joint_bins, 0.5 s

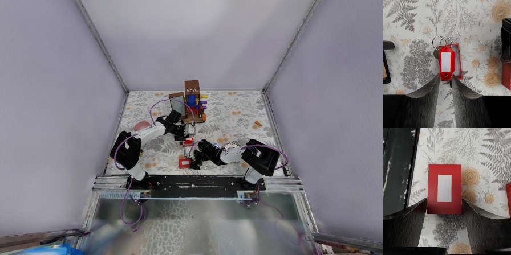R joints 58 93 30 25 -31 -21, 122 34 24, -8 84 -53, 100 9 0, 66. L joints -31 95 61 -30 32 53, 273 64 69, 4 -63 -77, -100 1 -7, 21. Camera -173 -1 957, 51 2 -86, 1 -100 -2

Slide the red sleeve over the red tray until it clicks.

128 129 129 127 128 127 39 129 133 116 140 130 128 0
